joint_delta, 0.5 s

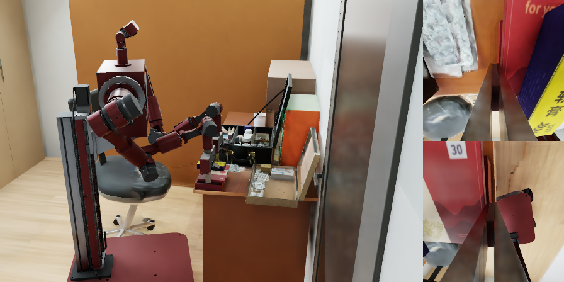R joints 118 -129 -87 -82 -33 108 24, 359 -29 54, 3 8 -100, -33 -94 -8, 0. L joints -103 -121 117 -99 18 123 -6, 426 160 56, -2 -9 -100, -31 -95 9, 0. Camera 129 -1766 887, 13 93 -34, 99 -14 0

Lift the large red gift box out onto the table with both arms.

R475495486476503498496500 L518500509471502516507500
